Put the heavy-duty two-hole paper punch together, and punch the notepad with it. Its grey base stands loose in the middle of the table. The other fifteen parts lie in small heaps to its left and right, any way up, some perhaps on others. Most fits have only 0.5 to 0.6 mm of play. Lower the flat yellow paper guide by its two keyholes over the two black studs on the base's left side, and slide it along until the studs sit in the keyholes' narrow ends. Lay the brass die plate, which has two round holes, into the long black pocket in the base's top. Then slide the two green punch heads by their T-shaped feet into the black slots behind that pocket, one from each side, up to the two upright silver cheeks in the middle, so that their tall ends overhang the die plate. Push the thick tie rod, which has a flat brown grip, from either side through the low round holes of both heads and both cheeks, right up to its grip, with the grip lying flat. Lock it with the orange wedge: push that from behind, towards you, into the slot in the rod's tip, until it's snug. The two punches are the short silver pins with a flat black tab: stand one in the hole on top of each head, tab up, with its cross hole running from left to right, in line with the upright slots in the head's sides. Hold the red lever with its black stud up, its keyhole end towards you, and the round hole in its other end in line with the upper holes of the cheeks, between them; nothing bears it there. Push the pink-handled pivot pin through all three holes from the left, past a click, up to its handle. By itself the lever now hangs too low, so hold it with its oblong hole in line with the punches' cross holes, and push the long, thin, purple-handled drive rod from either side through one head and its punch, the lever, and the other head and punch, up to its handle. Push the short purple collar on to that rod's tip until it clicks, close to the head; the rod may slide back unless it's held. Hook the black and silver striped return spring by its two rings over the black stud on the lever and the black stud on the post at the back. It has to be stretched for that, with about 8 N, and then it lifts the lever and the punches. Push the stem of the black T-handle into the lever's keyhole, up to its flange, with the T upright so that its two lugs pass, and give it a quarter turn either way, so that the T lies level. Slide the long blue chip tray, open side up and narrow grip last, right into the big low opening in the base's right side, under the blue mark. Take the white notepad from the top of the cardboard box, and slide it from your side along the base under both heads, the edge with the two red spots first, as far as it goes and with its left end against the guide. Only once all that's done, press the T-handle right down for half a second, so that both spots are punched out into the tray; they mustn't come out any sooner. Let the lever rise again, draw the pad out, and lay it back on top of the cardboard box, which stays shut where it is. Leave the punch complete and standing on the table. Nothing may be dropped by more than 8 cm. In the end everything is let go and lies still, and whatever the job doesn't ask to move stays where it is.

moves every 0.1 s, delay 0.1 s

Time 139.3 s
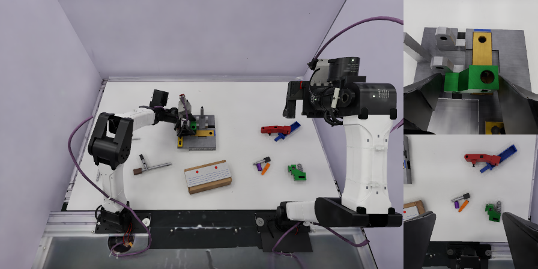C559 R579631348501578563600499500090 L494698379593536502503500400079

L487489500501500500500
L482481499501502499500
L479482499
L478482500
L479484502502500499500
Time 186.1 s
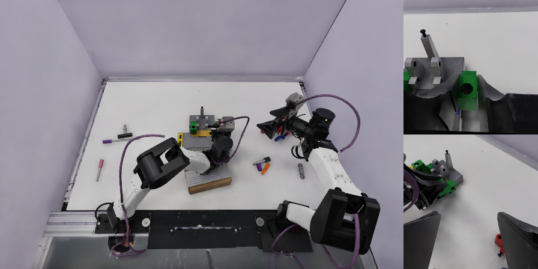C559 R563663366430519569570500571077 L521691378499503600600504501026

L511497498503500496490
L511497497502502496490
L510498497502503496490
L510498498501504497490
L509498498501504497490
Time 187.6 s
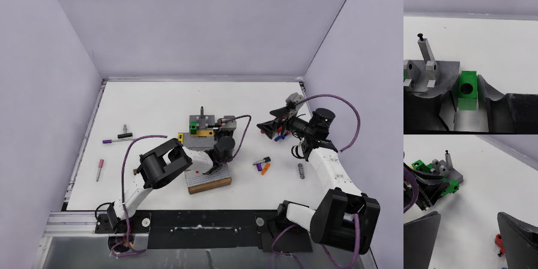C559 R563663366430519569570500571077 L523689379497500600600499503026

L498503499
hold
hold
hold
L497500501
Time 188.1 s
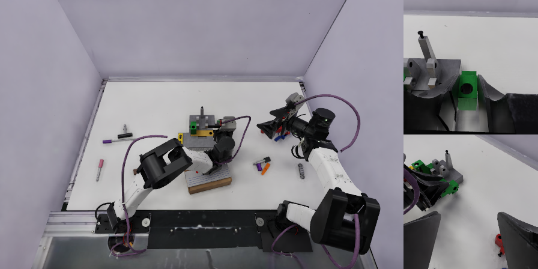C559 R563663366430519569570500571077 L523690379497501600600500503026

L494499501
L493499502
L494497502
L496493503
L497491503502499498490
L497491503502499497490
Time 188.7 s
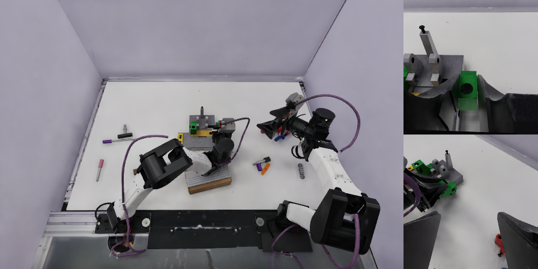C559 R563663366430519569570500571077 L521692378497502600600503503026

L497490503502500497490
L497490503502500497490
L497490503502500497490
L498488503502500497490
L498487503502499496490
L498487503502499497490
L498488503502499497490
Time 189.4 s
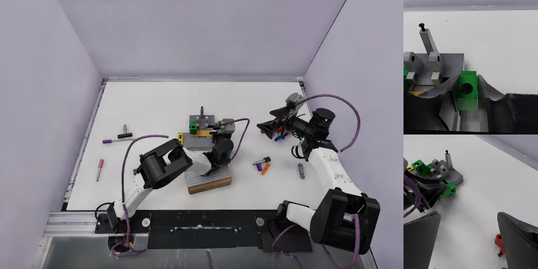C559 R563663366430519569570500571077 L521693378498502600600503502026

L498489503502499497490
L498489503502499497490
L498490503
L499492502
L499493501
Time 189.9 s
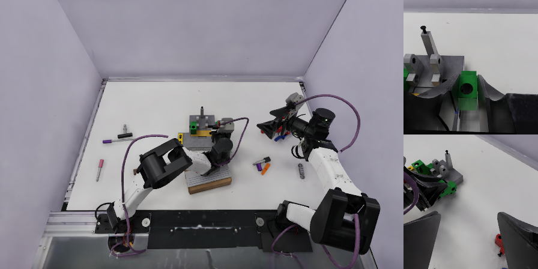C559 R563663366430519569570500571077 L521692378497501600600501503026

L500494500
L500496500
hold
hold
hold
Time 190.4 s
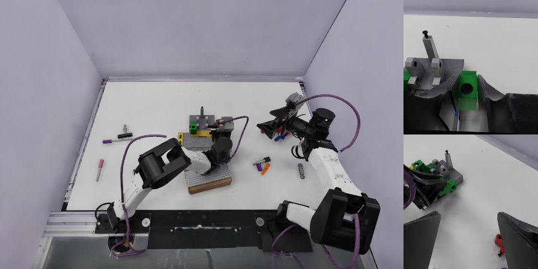C559 R563663366430519569570500571077 L521690379497500600600500503026

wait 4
L501502499
hold
L501501499500501501490
L501502499
L502502499
L500502499
hold
hold
L499502499
L499502499
L499503499
L498503500
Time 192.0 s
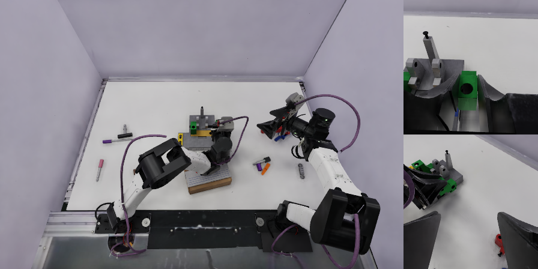C559 R563663366430519569570500571077 L520690378497500600600500503026

L497502501
L496501502
L496500502
L494500502
L493500502
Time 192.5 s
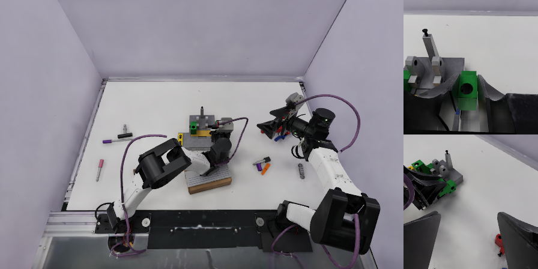C559 R563663366430519569570500571077 L520691378498500600600501502026

L492500502
L490500502
L491500502
L492500502
L495500502
